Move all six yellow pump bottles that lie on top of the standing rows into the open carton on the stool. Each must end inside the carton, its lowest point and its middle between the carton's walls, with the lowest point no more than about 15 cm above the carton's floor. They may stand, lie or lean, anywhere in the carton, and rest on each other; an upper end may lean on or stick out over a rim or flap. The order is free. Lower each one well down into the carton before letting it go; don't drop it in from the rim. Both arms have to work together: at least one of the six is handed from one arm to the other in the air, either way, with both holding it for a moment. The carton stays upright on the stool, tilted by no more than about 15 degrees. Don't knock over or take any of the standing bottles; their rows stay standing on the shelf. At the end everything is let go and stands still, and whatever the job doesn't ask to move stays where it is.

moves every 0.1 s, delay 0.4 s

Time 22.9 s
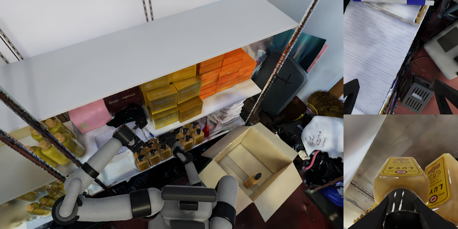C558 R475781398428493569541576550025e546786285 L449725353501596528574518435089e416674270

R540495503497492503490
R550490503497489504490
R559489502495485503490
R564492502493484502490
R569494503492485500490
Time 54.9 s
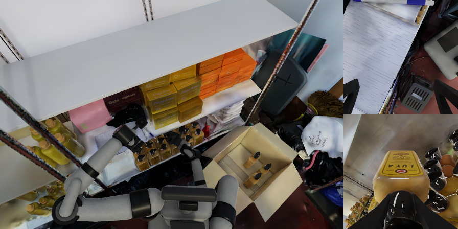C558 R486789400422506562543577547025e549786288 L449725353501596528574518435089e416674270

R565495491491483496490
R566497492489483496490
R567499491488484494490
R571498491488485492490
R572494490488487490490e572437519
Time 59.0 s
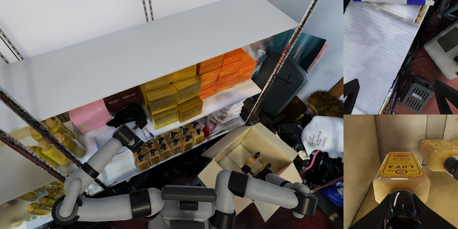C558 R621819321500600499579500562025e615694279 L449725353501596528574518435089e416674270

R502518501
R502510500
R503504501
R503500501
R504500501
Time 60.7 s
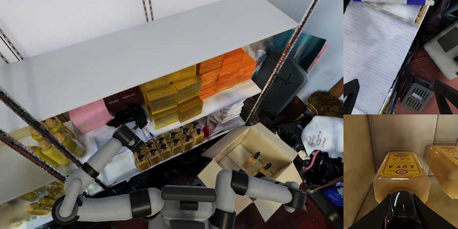C558 R621838321501600499578500562025e617710286 L449725353501596528574518435089e416674270

hold
R499500499499500501540
R500500499499500501540
R499500499499500501535
R500500499500500500515
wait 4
R500491502
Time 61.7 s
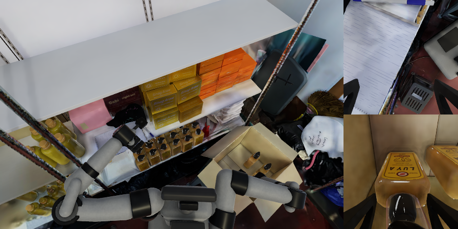C558 R621838320500600499578501562064e617709285 L449725353501596528574518435089e416674270

R502481503
R502464503
R501454501
R492447508498495500500
R482445517497490500500
R466453527497485501500
R457461533498482501500
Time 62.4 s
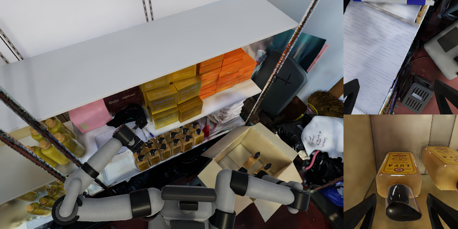C558 R621826323499600500577500563064e616701283 L449725353501596528574518435089e416674270

R449473534498482502500
R444481533498482503500
R441488533499483503500
R438491531500484503500
R436494530502486504500
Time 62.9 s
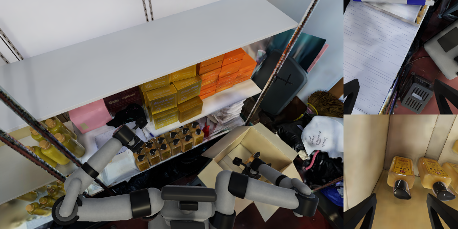C558 R605804335498600494560505580064e615693281 L449725353501596528574518435089e416674270

R435496530503488504500
R435498528505490504500e488525539
R432498527506492505500e484524540
R435498527508495506500
R434499527510497507500
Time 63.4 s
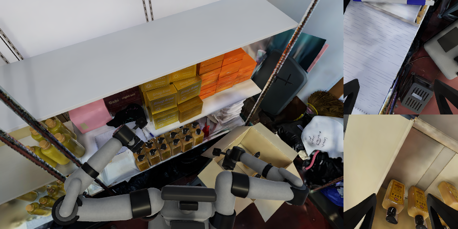C558 R577800351495600495537507593064e615705293 L449725353501596528574518435089e416674270

R434503519509500509500
R432506514509502510500
R432505514511505512500
R430505511511506515500e473555512
R430505507511508518500e471559503
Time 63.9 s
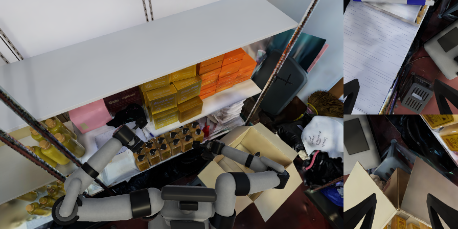C558 R545799366485598511528494596064e608721309 L449725353501596528574518435089e416674270

R430504507512510520500
R431503505512513523500
R433503502511513524500
R439502503511514524500
R441502502510513525500
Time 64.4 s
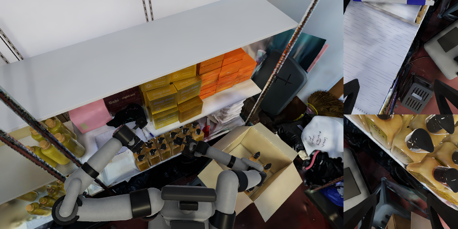C558 R513799376465586537544480588064e595748313 L449725353501596528574518435089e416674270

R445504497508511524500e452546458
R450505497506511522500e450540456
R456506496504509521500
R464504499504508517500
R474502499503506512500e467514473
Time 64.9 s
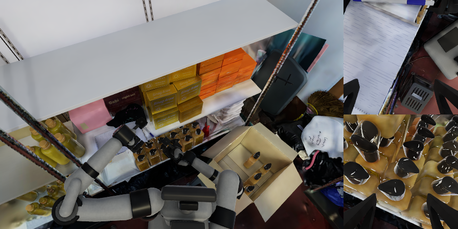C558 R484798380448556564569484570064e576773302 L449725353501596528574518435089e416674270

R478501496502504510500e469512472
R489503496500503507500
R497504499
R501501502
hold
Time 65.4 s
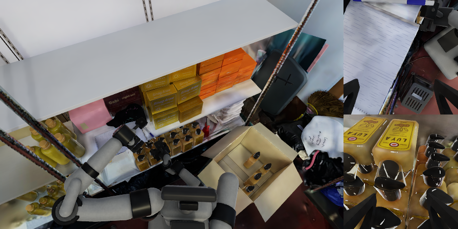C558 R467799380444535575580499561064e559783289 L449725353501596528574518435089e416674270

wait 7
R492504505500502500500
R485508511500505500500
R480507519500504500500e470499508
R480502525
R484499523
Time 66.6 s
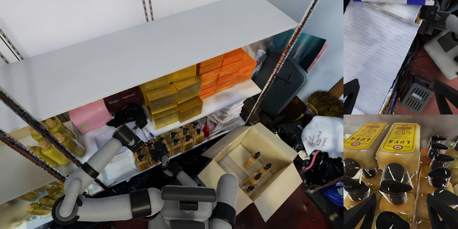C558 R466801380444534576581501559064e553785287 L449725353501596528574518435089e416674270

R491497511e493496514 Le500500500
R494496511
R497497510501501500478
R500498507500501500478
R505496507500501500464
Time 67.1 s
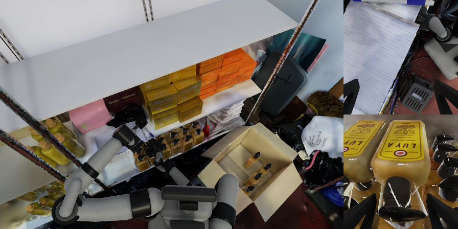C558 R458804389447534578583501556064e543784291 L449725353501596528574518435089e416674270

R506497507500501500478
R504498505500500500470
R502497503500500500475
R502497503500500500476
R502496503501500500476
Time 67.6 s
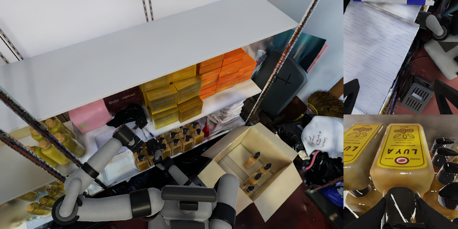C558 R458805392448534578583500555026e542783294 L449725353501596528574518435089e416674270

R502497503
R503489504501499507490e501502495
R504482504500498513490e504504491
R507477506495496522490
R506478505490493528490
R509475507487492530490
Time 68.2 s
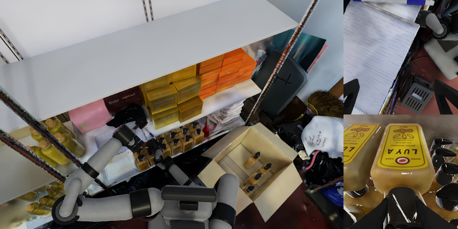C558 R459804392446534577582502557025e543783294 L449725353501596528574518435089e416674270

R509474506486491529490
R507474504485489528490
R507475504485489527490
R506473501487491522490
R505470499490493518490
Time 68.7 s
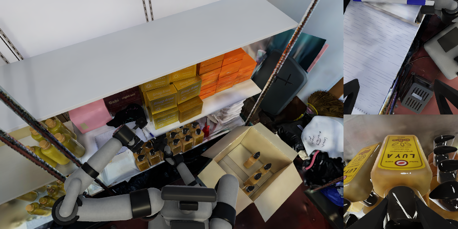C558 R465800395427521565566547559026e545785290 L449725353501596528574518435089e416674270

R501473499496496512490
R497479501501498507490
R496484500502499504490
R496485500502499504490
R496485500502499504490
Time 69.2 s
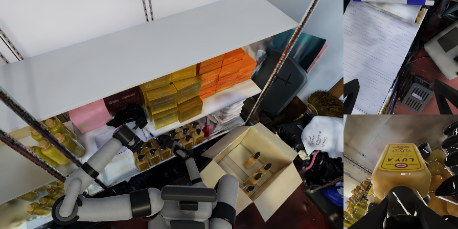C558 R470795395415510552541576551026e545785291 L449725353501596528574518435089e416674270

R496485501502500504490
R497487501502500503490
R497491500
R498495499
R499497500
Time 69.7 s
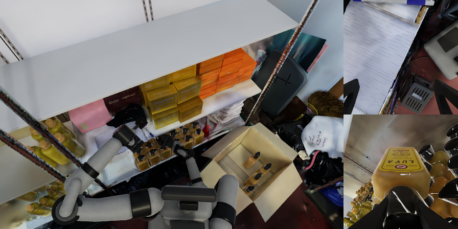C558 R469793395415509552539576552026e545785291 L449725353501596528574518435089e416674270

hold
hold
hold
hold
hold
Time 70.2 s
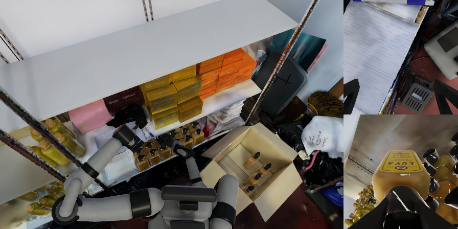C558 R469791395415507552538576553026e544785291 L449725353501596528574518435089e416674270

hold
R510499499499498500490
R520498498498496500490
R537498496497492499490
R548498495496490497490
R558496492494487496490
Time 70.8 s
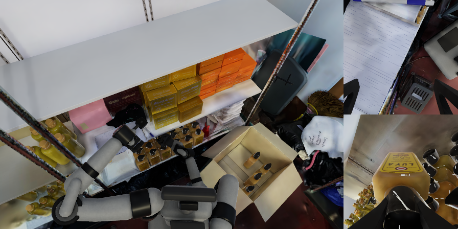C558 R469790395414505551536576553025e547785292 L449725353501596528574518435089e416674270

R564495491493486496490
R568496492492486495490
R569498492492486494490
R569497492491487493490
R572498493490488492490
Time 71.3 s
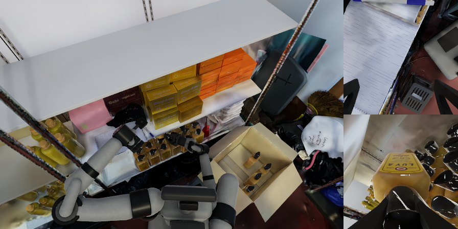C558 R492787390406509533526581552025e561783295 L449725353501596528574518435089e416674270

R574499494490489490490e568450518
R575496494490490488490e568438516
R576493495491492485490
R576489495492493484490 Le505499496
R576484495493494480490 Le506499496
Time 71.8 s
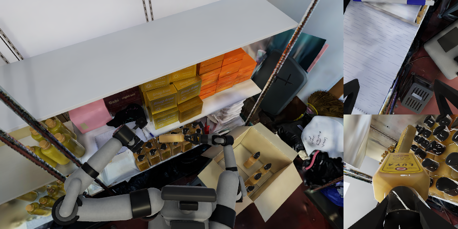C558 R523784384402518508520587545025e586769302 L449725353501596528574518435089e417674270

R577478497494496476490e531415507 L501492504503501501500
R575468498498497473490e523413501 L502492505503501501500
R574461499503498470490
R573462496506499469490
R570467489507499468490
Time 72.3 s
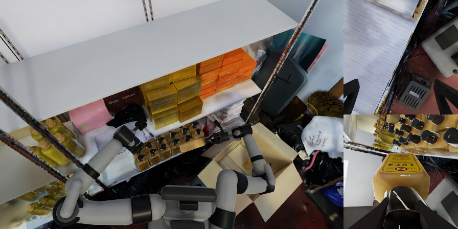C558 R555779376410542486535586536025e609737305 L449724352501596528574518435089e417674269

R571480481507498469490e505441469 L499498501
R574488477509497469490e504447463
R572503475512497470490
R567516474514497471490
R553533468511500477490 L499504496499498496500e505500492
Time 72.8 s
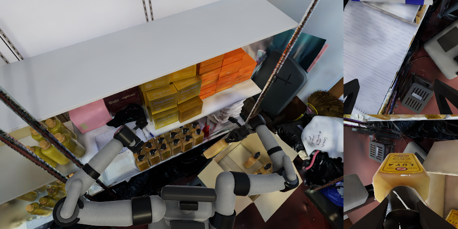C558 R583767368442579481566560546025e615706299 L449725352501596528574518435089e418673269

R541541463507501482490 L500507493498496492500e505501489
R530531474506501487490 L501505491498492487500
R527522484506501489490 L504508488498490482500
R523508495505502491490 L500521480495486477500
R519500499502503493490 L501525476494485474500
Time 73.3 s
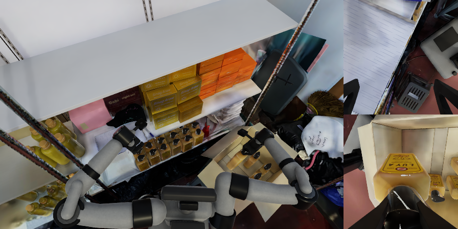C558 R603779352476597492577524559025e615690283 L448728350505597524577512437089e418674266

R517494503502502495490 L502535472495485472500
R519494505502502494490 L505542470498486472500
R519494504502502494490 L509552469501486475500
R519494505502502494490 L513557471504487479500
R517504498503502494490 L514561479507484485490
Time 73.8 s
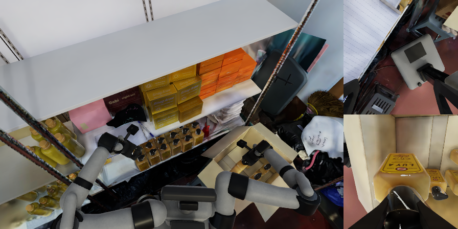C558 R605786346481598495577518561025e614687280 L450737341538590521585475454089e420680254

R513514492503501494490 L514561488508481491490
R508532479503500495490 L510561504508477496485
R503544474503499496490 L503561517507473499491
R500553472503499495490 L490552530506471500485
R501557475503499495490 L487544536505473499491
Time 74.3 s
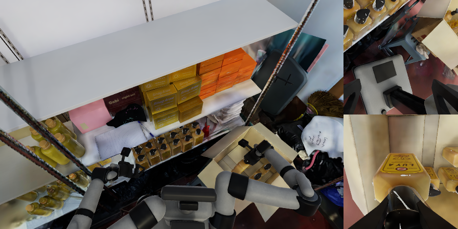C558 R610787347488599500579510560025e614688279 L456768329558571540582449473079e423687243

R500558484502499497490 L484536539506473497487
R499558490501499498490 L483532538507474496493
R500552496 L480522538509475495500
R499548498 L478520534508476495500e490543538
R499539500 L482515528508480495500e492539522
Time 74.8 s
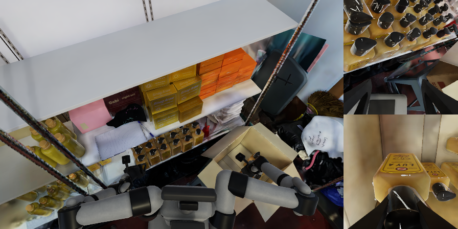C558 R610812335495600504579502561025e615695281 L452790346531559574584447507056e415688271

R501531502 L482515519506482495500
R501522501 L487515509504487495500
R503518500 L492507513505491496500
R502510501 L494504506502495498500
R502504502 L497505499
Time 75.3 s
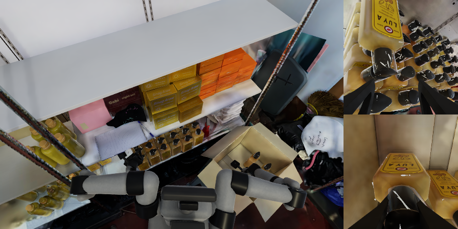C558 R609833334495600504579502562025e618710287 L441796366502543590572437529052e410703295

R503500502 L499503498
R503500502 L499502498
R503500502 L498501499
R503500501 L498501499
L499501499
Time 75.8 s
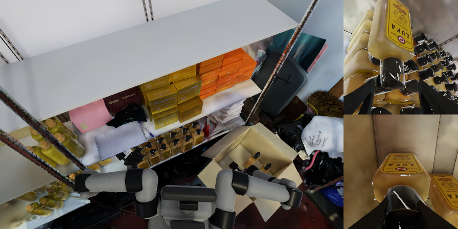C558 R609838333495600504579502562025e618715288 L439797370497539592568433530052e410709298

hold
hold
hold
R501500500500500500540 L496506506500498500500
R500500500500500500540 L494511513500497500500
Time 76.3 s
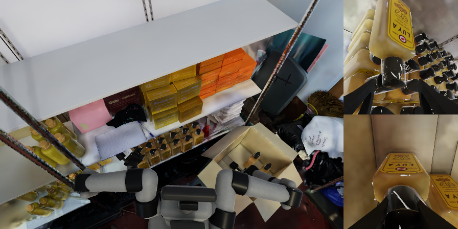C558 R609838334495600505578501562025e618714288 L439797369497539592567433531052e410710298

R501490501500500500536 L495513522
R501482499499500501515 L498513525
R500466501 L500511520e498518502
R498457499 L502509513e497516498
R492448505498493501500 L503509501498500499486
R488443512497487500500 L503506498498500499486
R476447520497479500500 L503501501499500500460
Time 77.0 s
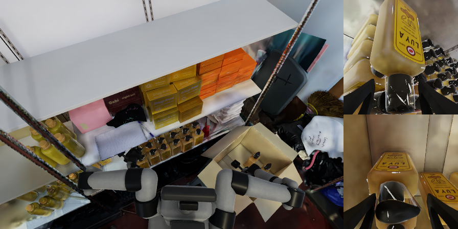C558 R611830337496600507578498563064e617709287 L436802380493537593567433532052e411714301

R469452526498475501500 L502500501499500500463
R463461526498472501508 L502501500499500500474e497505495
R461467524497472501508 L501501500499500500475e497506494
R458473523498472501513 L501504496499500499475
R456475523499471501509 L501502498
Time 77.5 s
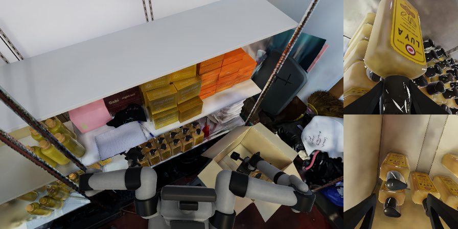C558 R605807343494600503562501579064e616696283 L437803381494538592567433532026e410718301

R453476521498470501512 L502495498501500500490
R453476521499471501508 L502488498504500500490
R452476519500471501509 L502479498507500500490
R451477516500470500506e493506521 L501470501511501501490
R453478514501472500500e492503522 L500465505512501502490
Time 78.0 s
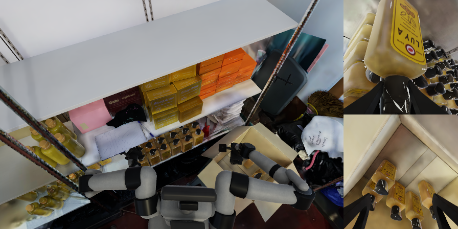C558 R587790358495600497512503599081e616696287 L437803381493538592566433533025e410719300

R458476515502474499500 L500461511514502502490
R465479512503478499500 L501471511511502502490
R469485506501482499500 L500480510508501502490
R477489503500487499500 L500485509505501501490
R482490503501489499500e493495510 L500486509505501501490
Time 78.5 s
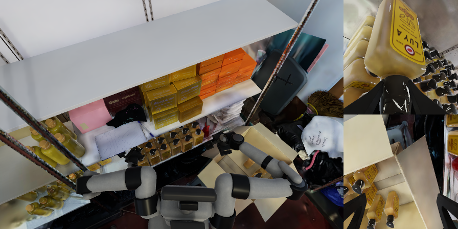C558 R565778368497600498463501593089e614700295 L438797377493532595565430528026e409717298

R491496501500494499500e495493505 L500486510505501501490e498502496
R496498500 L501485510505501501490e498503497
R497500499 L502491505503501501490
R498502498 L500498501
R498502498 L499497503
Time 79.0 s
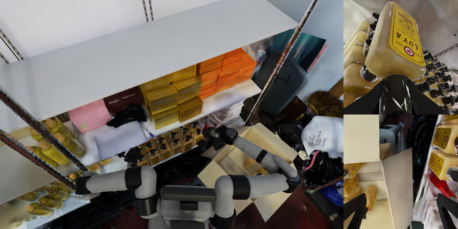C558 R556773370500600500443500582089e612701301 L437794378493528596566429526026e408716297

R498502498 L499496503
R498501497 L499497502
R499501498
hold
hold
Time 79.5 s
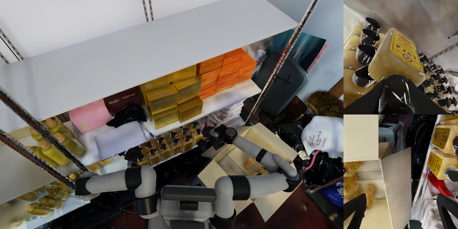C558 R555772371499600500443500582089e612700301 L438792379494526596566429523025e408716296

hold
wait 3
L500495499502502497490
L501489498503503494490
L502487495503505491490
L503487493503505490490
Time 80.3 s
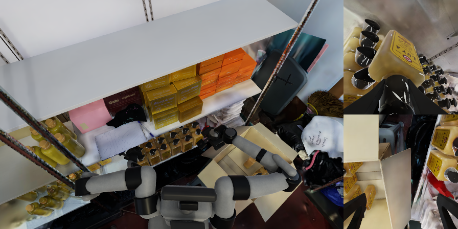C558 R555772371499600500443500582089e612700301 L438792379494526596567429523025e408716296

L503490492503504492490
L503492492503503493490
L503497495501502496490
L502500498
L501502499
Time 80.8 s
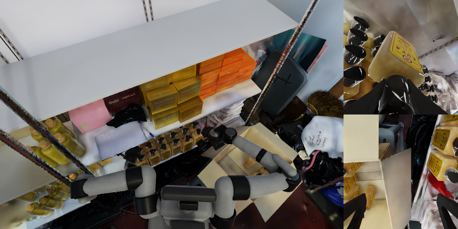C558 R555772371499600500443500582089e612700301 L439786377503520598557420515025e407710292

L502501499
L502501500
L502501500
hold
hold
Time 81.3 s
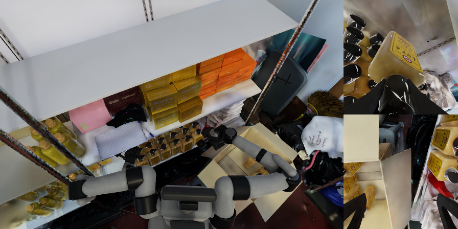C558 R555772371499600500443500582089e612700301 L439785376505519598555418513025e407707291

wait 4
R503501498498503500500 L509500498500504500490
R505501496495506500500 L518500497501507500490
R508502494492508500500 L531499495501511500490
R510501495491510501500 L537499494500513500490
R511501495490511501500 L550500492500517500490
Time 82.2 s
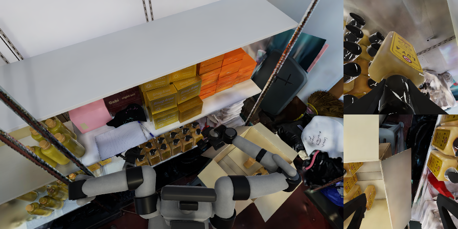C558 R555773370499600499443500582089e612700301 L440785376506519598555417513025e407707291

R511500496490511500500e497494502 L556499492500520500490
R510501496490510500500e496493503 L559498492501521500490
R509499496491510500500 L556499491501520500490
R509499496491510501500 L556501491500520501490
R510501494491510501500 L557501490500520501490
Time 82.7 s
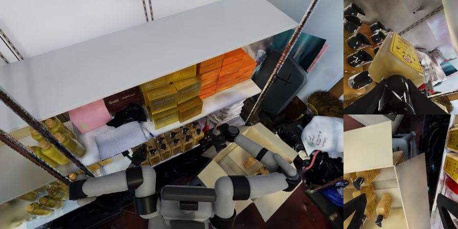C558 R560774366496598481457516589089e612700302 L460785371533519593557418497025e407709292

R509500497493509500500 L558499491500520500490
R507501497494508500500 L558498491500520500490
R504501499496505500500e496493502 L558499491500520500490
Re495491502 L558498491501520500490e510516525
R499498503 L559497491501520499490e512517528
